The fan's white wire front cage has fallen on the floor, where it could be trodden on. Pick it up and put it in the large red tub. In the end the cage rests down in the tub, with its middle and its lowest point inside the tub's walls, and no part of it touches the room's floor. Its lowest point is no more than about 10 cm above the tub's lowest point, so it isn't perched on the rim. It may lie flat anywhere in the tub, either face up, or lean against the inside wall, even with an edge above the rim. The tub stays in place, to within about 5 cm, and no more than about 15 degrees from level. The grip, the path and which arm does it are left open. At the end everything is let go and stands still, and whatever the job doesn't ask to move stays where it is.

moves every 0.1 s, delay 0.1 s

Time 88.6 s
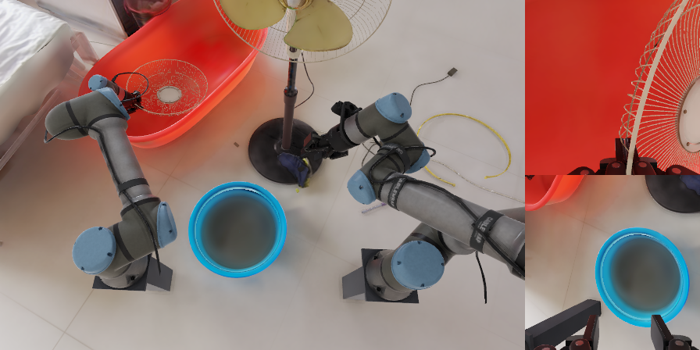C566 R536729367447585505584553492048 L348857500524593529549462579004

L499508500
L499507501
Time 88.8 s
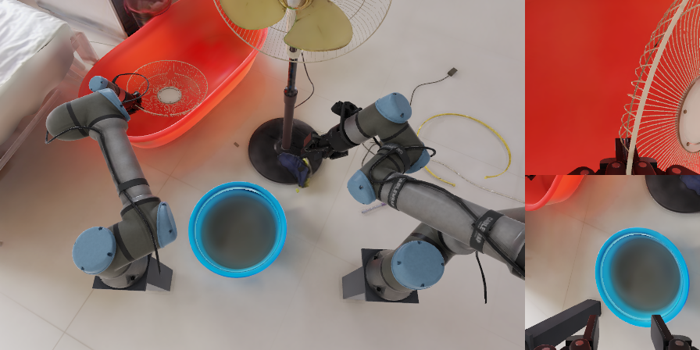C566 R536729367447585505584553492048 L348858500524593529549462579004

L499507500
L499505500
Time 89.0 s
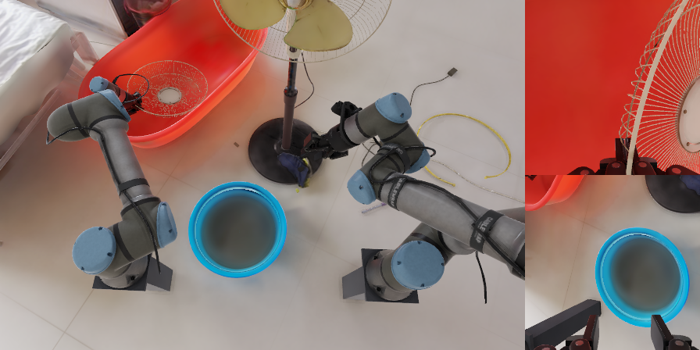C566 R536729367447585505584553492048 L348860500524592529549462579004

L499505500
L500504500
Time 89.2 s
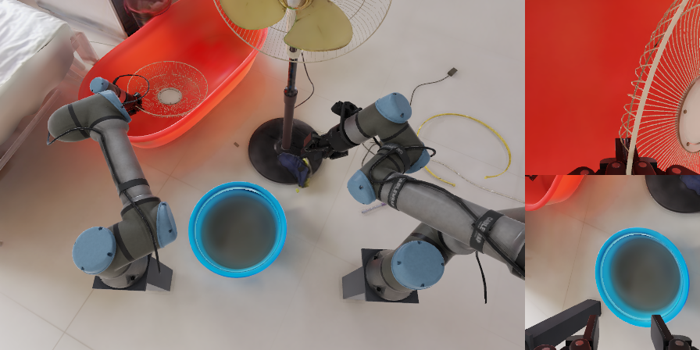C566 R536729367447585505584553492048 L348861500524592529549462579004

L500505499
L500504500
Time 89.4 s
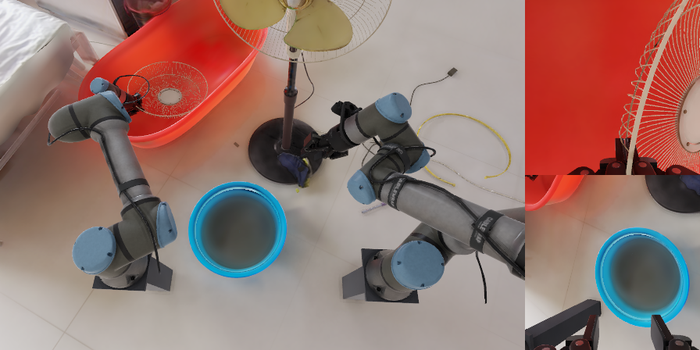C566 R536729367447585505584553492048 L348861500524593529549462579004

L499504500
L499503500
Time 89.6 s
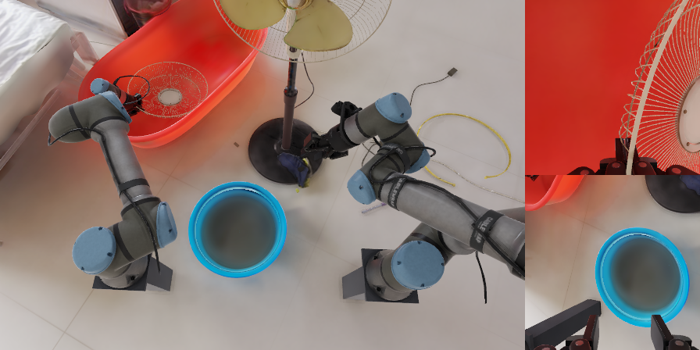C566 R536729367447585505584553492048 L348862500524593529549462579004

L500503500
L500503500
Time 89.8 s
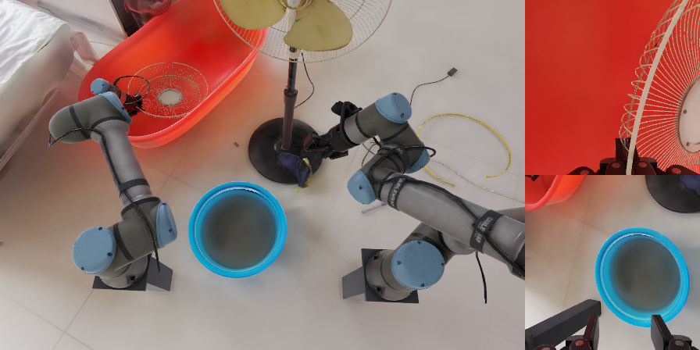C566 R536729367447585505584553492048 L348863500524593529549462579004

L500503500
L500503500
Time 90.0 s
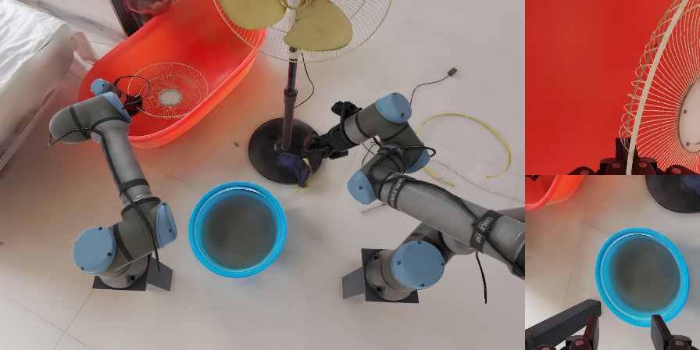C566 R536729367447585505584553492048 L348863500524593529549462579004

L499503501
L500503500
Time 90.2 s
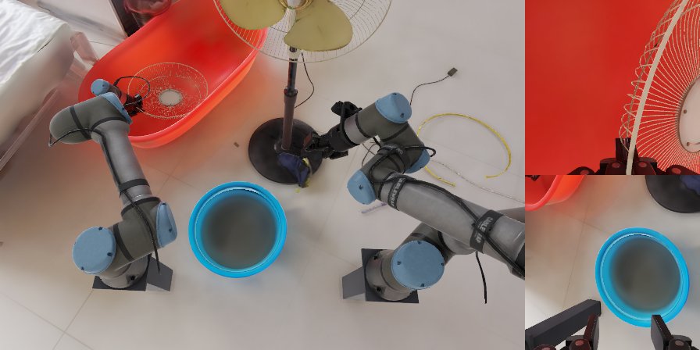C566 R536729367447585505584553492048 L348864500524593529549462579004

L500503500
L500503499
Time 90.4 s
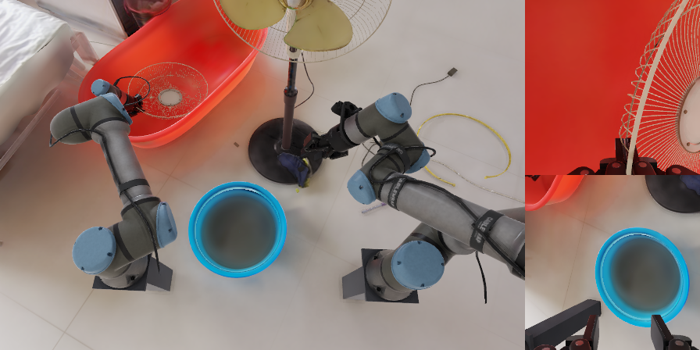C566 R536729367447585505584553492048 L348864501524592530549462579004

L500504499
L500503499
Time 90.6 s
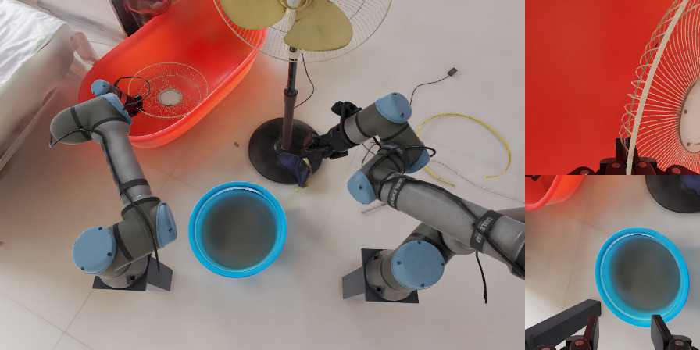C566 R536729367447585505584553492048 L348864500524592530549462579003

L500502499
hold
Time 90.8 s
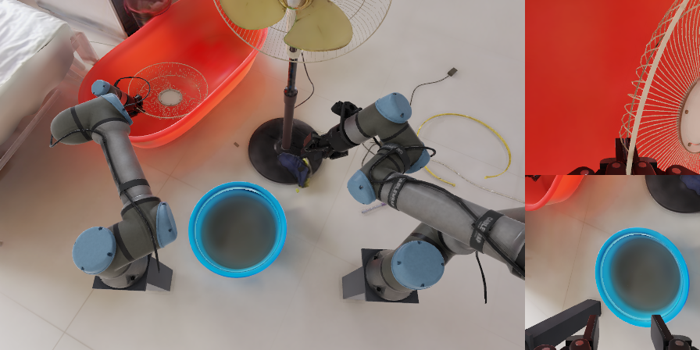C566 R536729367447585505584553492048 L348865500524592530549462579003

hold
hold
L500500499500500501540
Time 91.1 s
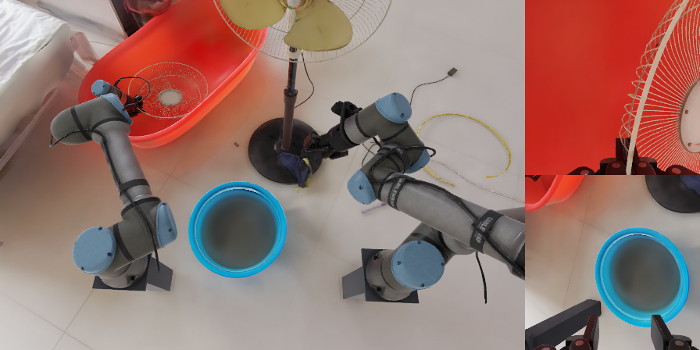C566 R536729367447585505584553492048 L348865500524592530549462579003

L500500499500500501540
L500499499500500501540
